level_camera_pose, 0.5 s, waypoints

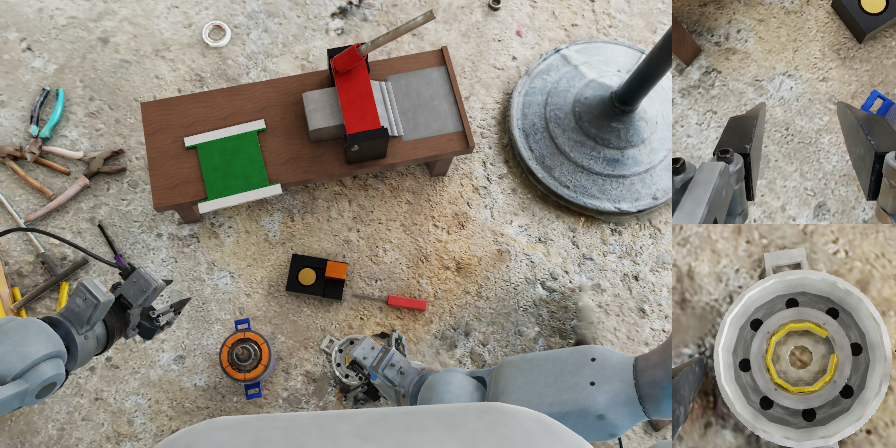R 36 1179 115, -41 86 30, 60 1 80, 100. L -244 1010 201, 39 81 43, 75 0 -67, 39. Camera 1197, 0 96 29, 100 0 0
R509795279459586530560501580100 L439752300539581543575500433039

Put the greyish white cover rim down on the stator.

R509795279459587529560501580045 L439753300539581543575500433040
